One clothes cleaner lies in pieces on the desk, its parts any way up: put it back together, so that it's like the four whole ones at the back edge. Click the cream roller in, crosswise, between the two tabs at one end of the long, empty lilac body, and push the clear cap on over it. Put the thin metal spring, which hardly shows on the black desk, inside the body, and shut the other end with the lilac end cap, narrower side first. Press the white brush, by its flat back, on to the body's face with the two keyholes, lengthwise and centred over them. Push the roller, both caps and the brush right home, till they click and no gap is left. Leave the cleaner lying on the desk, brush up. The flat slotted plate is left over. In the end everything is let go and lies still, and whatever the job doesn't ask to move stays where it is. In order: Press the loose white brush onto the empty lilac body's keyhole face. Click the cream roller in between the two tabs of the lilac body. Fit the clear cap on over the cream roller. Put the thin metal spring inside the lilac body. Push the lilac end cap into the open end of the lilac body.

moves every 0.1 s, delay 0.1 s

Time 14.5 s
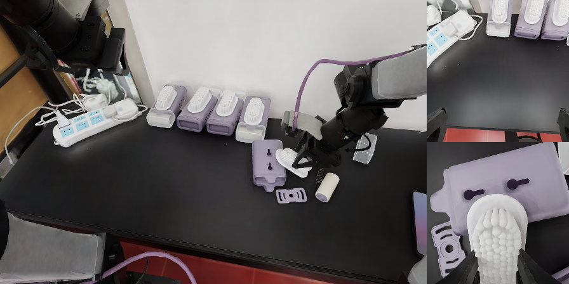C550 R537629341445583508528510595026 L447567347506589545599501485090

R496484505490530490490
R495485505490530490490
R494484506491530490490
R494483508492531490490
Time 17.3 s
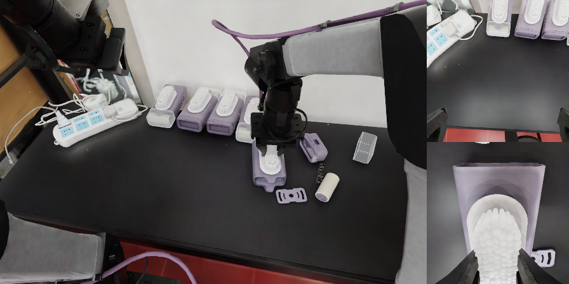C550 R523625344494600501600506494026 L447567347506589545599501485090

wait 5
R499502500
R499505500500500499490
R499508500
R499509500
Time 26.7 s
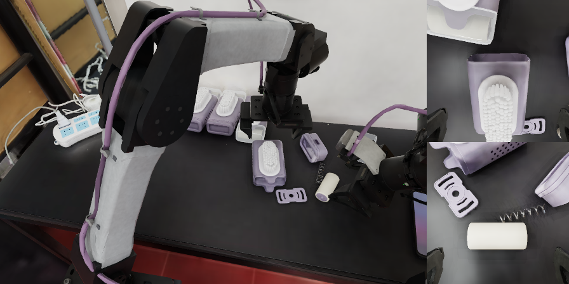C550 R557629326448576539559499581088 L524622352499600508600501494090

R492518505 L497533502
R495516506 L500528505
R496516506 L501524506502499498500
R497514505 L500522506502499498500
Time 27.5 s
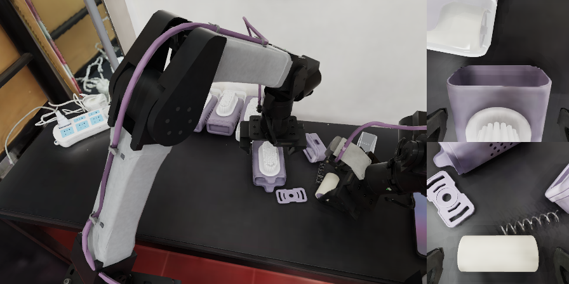C550 R554636328447575538559501581088 L524635352499600508600502494090

R499511501 L497515503
R499511501 L496515503
R499510501 L496512503
R500509500498500498500 L496509502
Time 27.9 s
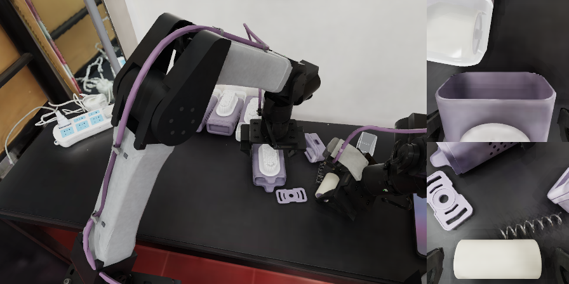C550 R553638328447575539559501581088 L524638353499600509600501494090

R500507499498500498500 L496506502
R501507499498500498500 L495506502
R501506499498500498500 L495506501
R501506498498500498500 L495506501
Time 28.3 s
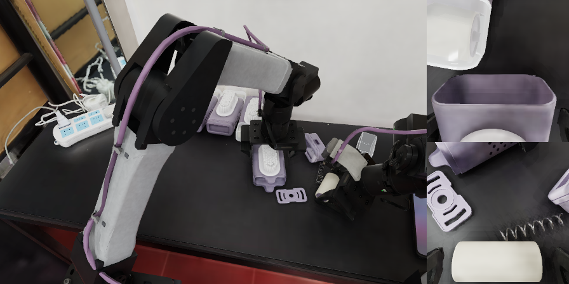C550 R553638329447575539559500581088 L524639353500600509600501494090

R501506498498500498500 L495505501
R500504499 L497502502
R500503499
hold
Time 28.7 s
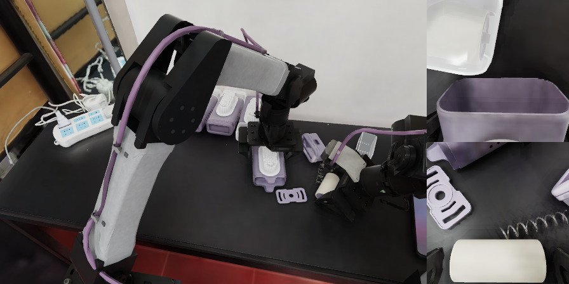C550 R553639328448576537559501581088 L523640353499600509600501495090

R500500500499501500460 L500500500500500500460
R500500500499501500460 L500500499500500500460
R500500500500500500460 L500500499500500500460
R500500500500500500460 L500500499500500500460
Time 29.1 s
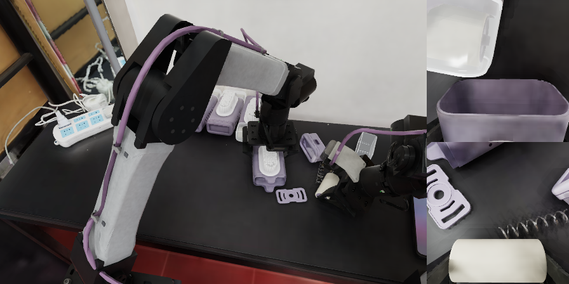C550 R553640328448577537559501581061 L523640353499600509600501495072

R500500500500500500460 L500500499500500500460
R500500500500500500460
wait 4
R503486499503504500490 L501484501499495498490
R506472498506509500490 L503468502499489496490
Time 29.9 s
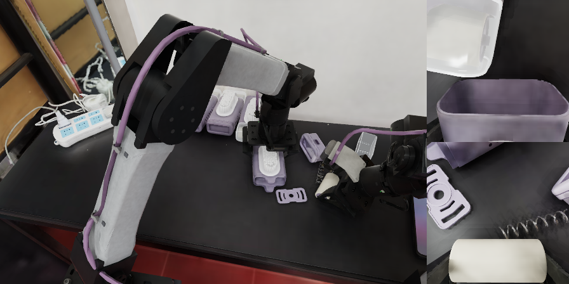C550 R553640328448577537559501581061 L523640353499600509600501496072

R510459500509512500490 L508458505498482494490
R512453505511513501490 L514448511498478491490
R514457508509514502490 L521446517499475490490
R513462506507514503490 L522451517498474490490
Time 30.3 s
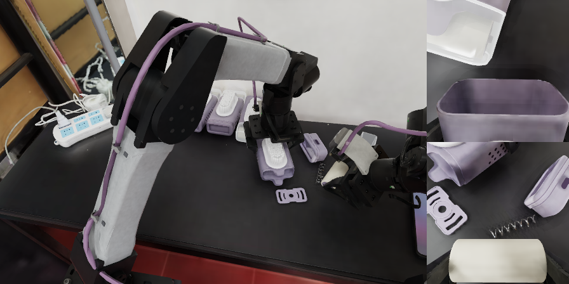C550 R555628329453572551567491574061 L526633355503600507599497511072

R510465510507514503490 L524462517496473491490
R508467514508514502490 L524477515494474493490
R506475513506511502490 L515491508493480496490
R504481516507509501490 L513495506493483497490
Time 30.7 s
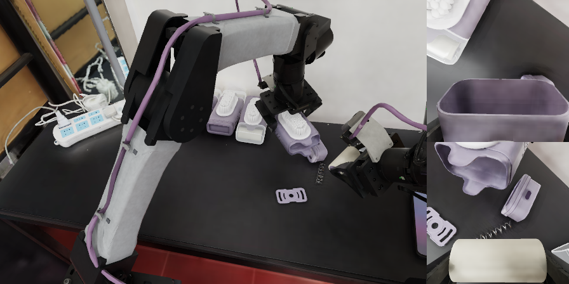C550 R558619332459568561576488564061 L535621362512599510593485534072

R502484518508508500490 L512493505494486497490
R501484520509508499490 L516490509497487496490
R502484519509507499490 L514490508497489496490
R503484517509507499490 L511491505497490497490
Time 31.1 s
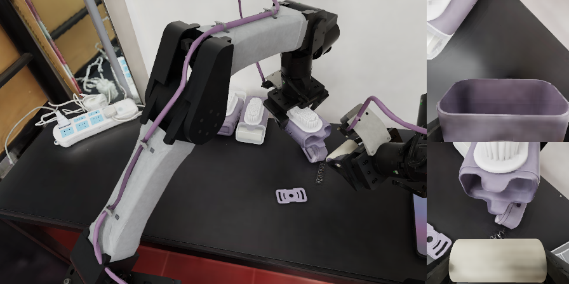C550 R557617335462566565580488559061 L540621365514599508587484547072

R503486517508505499490 L506493501498494499490
R501488516507503499490 L502495498498496500490
R500489516507502499490 L500495497
R499490516506502499490 L502494498
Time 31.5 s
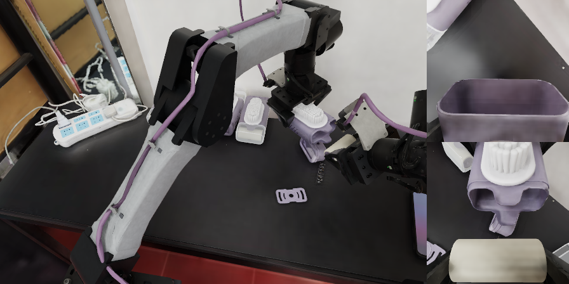C550 R556616337465564568582486555061 L542620366515599507583484553072

R499490517506502499490 L503494499
R500489515506502499490 L503494500
R503488513506501499490 L502495500
R504485512507501499490 L501497499
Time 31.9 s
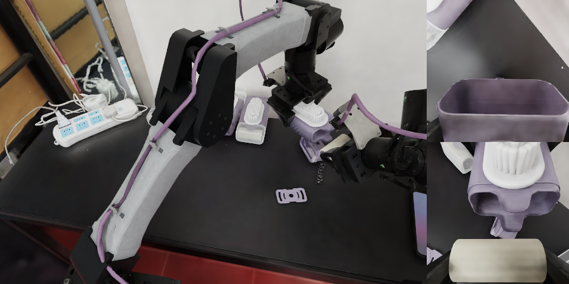C550 R555617339465565568583487555061 L542619366515599507583484554072

R504485512507501499490
R503486511507501499490
R504486511506501499490
R503487510506501499490
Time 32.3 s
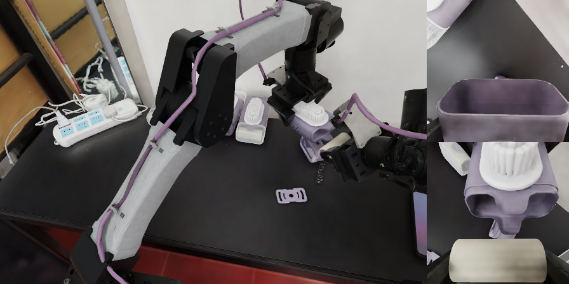C550 R555617340465564569583486554061 L542619366515599506583484554072

R503489508504500499490
R502492505503500499490
R501496502
hold
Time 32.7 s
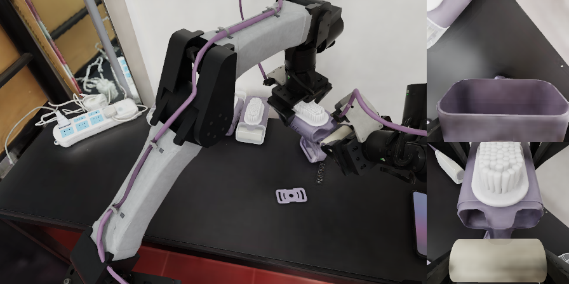C550 R555614342466561571583484554061 L542619366515599506583484554072

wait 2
R498501503
R496502506500500501490
R496502509
R494503510
R494502510
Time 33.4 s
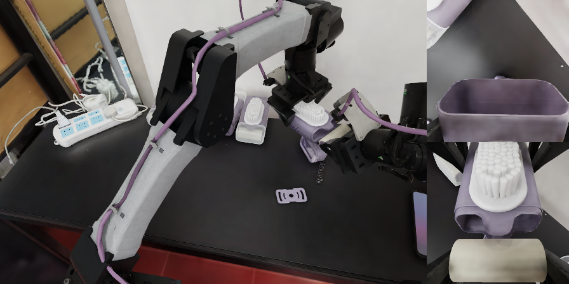C550 R555614344466561572583483553061 L542619366515599506583484554072

R495501510
R495501510
R495502510
R494501509
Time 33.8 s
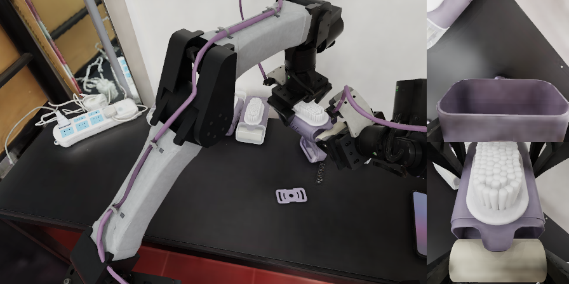C550 R554614346466561572583483553061 L542619366514599507582484554072

R495501507
R497501505 L502500497
R497500504 L503500496
R497500504 L503500496
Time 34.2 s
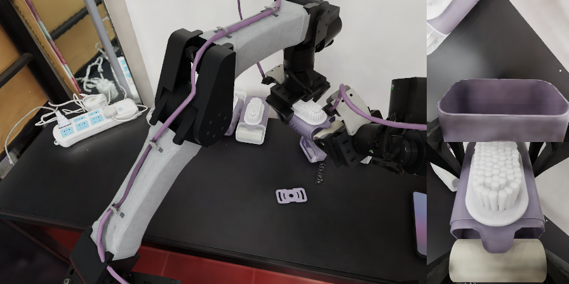C550 R553615347467561572583483553061 L541619367514599508582484555072

R497500503 L502500496
R497500503 L502500496
R498500502 L502500496
L502500496
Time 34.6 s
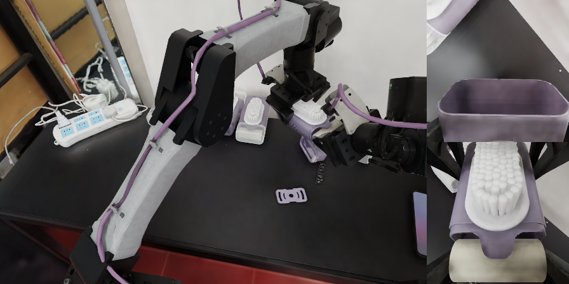C550 R553615348467561572583483553061 L541619367514599508582484555072

L502500497
L502500497
L502500497
L502500497
L502500497
L502500497
L501500497
L501500497
L501500498
L501500498
R501500499500500501528 L501500498
R503499498500501501528 L501500498
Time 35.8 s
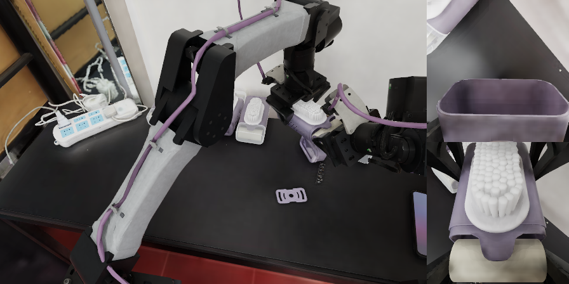C550 R553615348466561572583483553063 L541619367514599508582484555072

R511497485499498500525 L501500498
R520496472497494498500 L493500508502499502490
R519497472497494497500 L487501515504497503490
R522503477494487497500 L485501517504496503490
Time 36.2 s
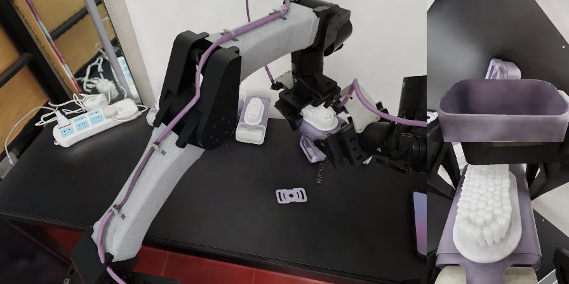C550 R557612345464559572584487552089 L546619362519598502583483552072

R529508486492482496500 L486501515504497504490
R526510489492483497500 L491500511504499503490
R530513492493483495500 L490501504502501505490
R537515496493483493500 L486502499500502507490
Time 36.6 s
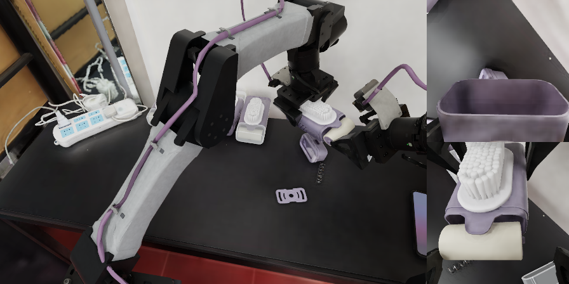C550 R562612345452561563576494564089 L546618366521598507581479555072

R538514499495486492500 L487502497499502506490
R527518497493482495500
R513522490491480499500 L509498500501500496490
R511522491490480501500 L512498500501499495490
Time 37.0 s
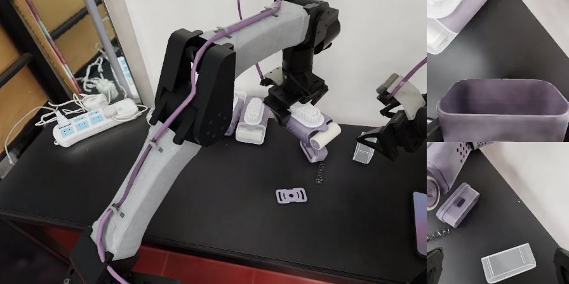C550 R578615351452566557570490571089 L539619366511599505584488553072

R505516485492485502500 L512498500501499495490
R499514483492486502500 L511498500501499496490
R495512483493487503500 L508498500500499497490
R497514487493488503500 L506499498
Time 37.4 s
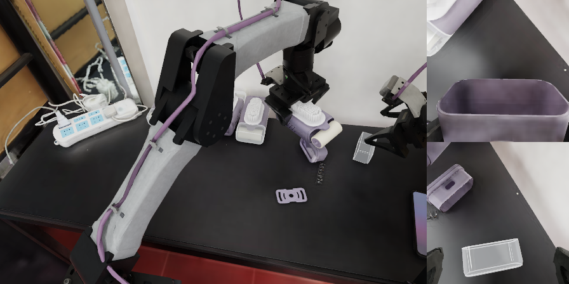C550 R583620355447570548560491579089 L540619367513599507583485554072

R496514485493490503500 L505499498
R496511484492491504500 L503499499
R496509484493492504500
R497509484493492503500
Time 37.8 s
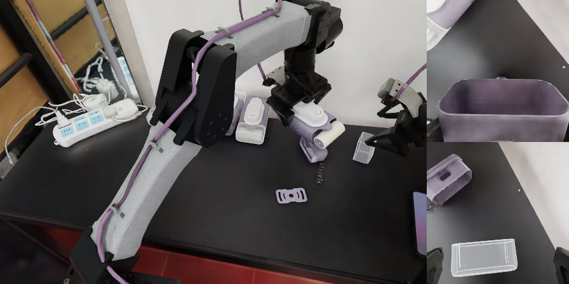C550 R584623357444570543555493583089 L541619366514599506583485554072

R496509483493492503500
R496509483493493504500
R496507482493494503500
R494505479493495503500
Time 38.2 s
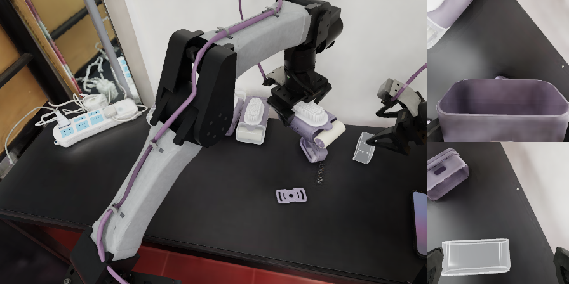C550 R585625358442571540551494586089 L542619366515599506583484554072

R494503479493496503500
R494503479494497503500
R495503480494497503500
R495503480494497503500
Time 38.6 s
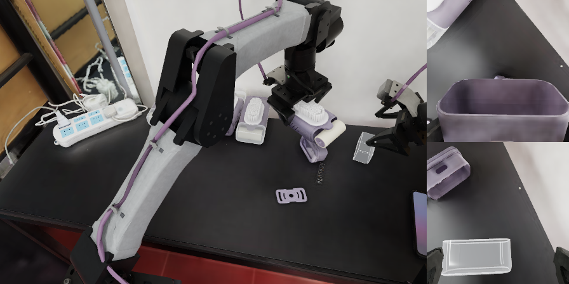C550 R585625358441571539550494586089 L542619366515599506583484554072

R494503481494497503500
R494503484494498503500
R494503487495498503500
R495502491496499502500
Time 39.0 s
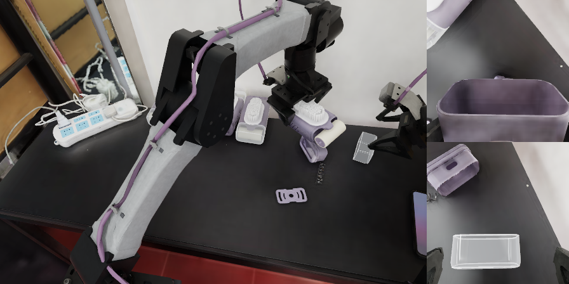C550 R585626355439571536548497587089 L542619366515599506583484554072

R497502494497500501500
R498502497
hold
hold
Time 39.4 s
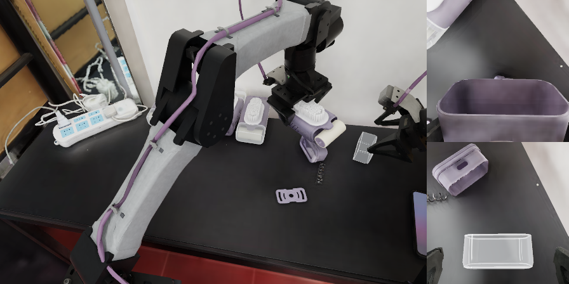C550 R583626353438571533548500588089 L542619366515599506583484554072

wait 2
R500509502501500501500
R499517502
R498518503502500502500
R498519504
R498515506503499501500
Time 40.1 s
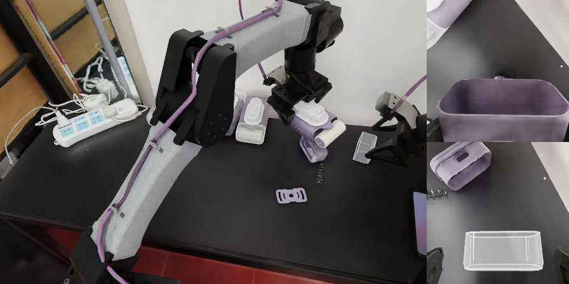C550 R583630352437571532548502588089 L542619366515599506583484554072

R498513507503499501500
R497512507503499501500
R497510506503500501500
R497509506503500501500
